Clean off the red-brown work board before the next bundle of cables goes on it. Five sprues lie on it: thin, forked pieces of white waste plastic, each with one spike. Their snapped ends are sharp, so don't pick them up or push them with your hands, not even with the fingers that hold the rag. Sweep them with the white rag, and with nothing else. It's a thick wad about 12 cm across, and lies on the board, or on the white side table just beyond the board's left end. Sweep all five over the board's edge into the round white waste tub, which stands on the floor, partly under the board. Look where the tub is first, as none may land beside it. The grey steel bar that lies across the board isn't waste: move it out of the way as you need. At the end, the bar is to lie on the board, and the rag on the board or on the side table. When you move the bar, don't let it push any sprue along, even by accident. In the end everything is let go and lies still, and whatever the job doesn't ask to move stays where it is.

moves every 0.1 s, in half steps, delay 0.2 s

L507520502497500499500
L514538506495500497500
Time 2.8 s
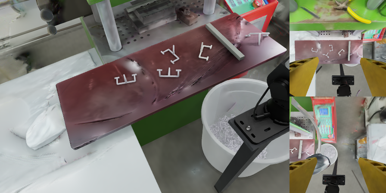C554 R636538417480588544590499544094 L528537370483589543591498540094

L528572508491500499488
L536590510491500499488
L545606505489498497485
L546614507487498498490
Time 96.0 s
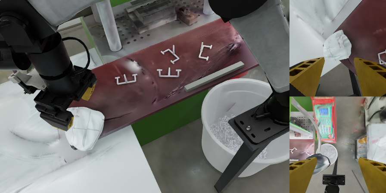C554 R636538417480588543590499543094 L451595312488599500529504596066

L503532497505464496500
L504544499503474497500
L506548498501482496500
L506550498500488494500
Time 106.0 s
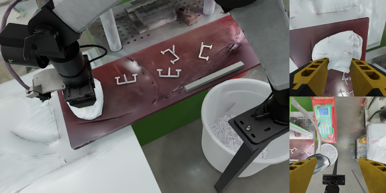C554 R636538417480588543590499543094 L449602329480595523476472593040

L505510496
L505510496
L505510496
L505508496
L503506497
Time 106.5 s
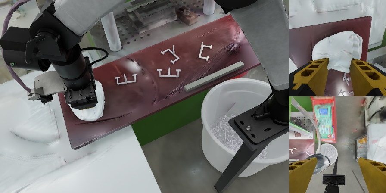C554 R636538417480588543590499543094 L449603329481595524477472593040

L503504497
L504504499
L502504499
L502504499
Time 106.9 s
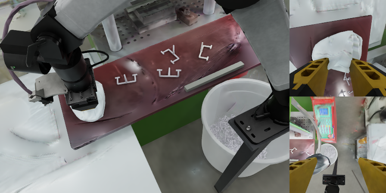C554 R636538417480588543590499543094 L450603329481595526477470593040

L501504497
L501504497
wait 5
L500502500500500500518
L500502500500500500518
L500502500500500500516
hold
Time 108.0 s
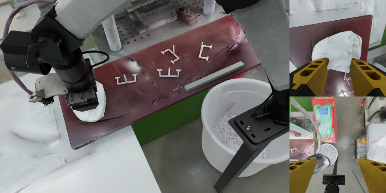C554 R636538417480588543590499543094 L450604329481595526477470593049

hold
hold
L499480498500500500505
L501458496500500500505
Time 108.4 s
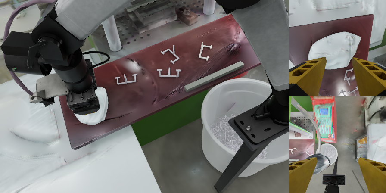C554 R636538417480588543590499543094 L450604329481595526477470593057

L500444494499504503506
L490428495498506507500
L480432498491516513500
L477444501488526514500
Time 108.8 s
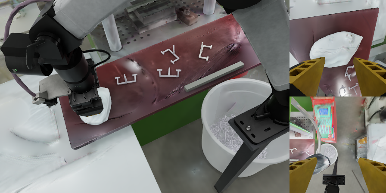C554 R636538417480588543590499543094 L453603328486596525476472593064

L480458502481534512500
L483468505478540511500
L483478507476542510506
L488490514475546506506
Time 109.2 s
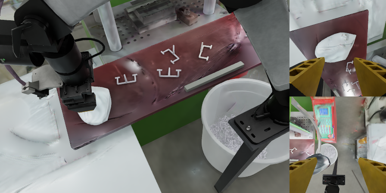C554 R636538417480588543590499543094 L451595327485596522489476597065

L488500514474546504505
L490508514473546502500
L491512511473544500500
L490510509473544502500
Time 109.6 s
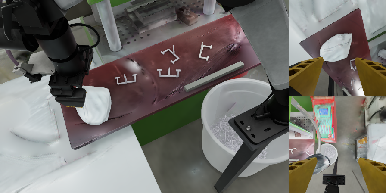C554 R636538417480588543590499543094 L451593328486598515510487599072

L488506510473542502500
L490506509475540501500
L490506509481530500500
L492508509487518500500
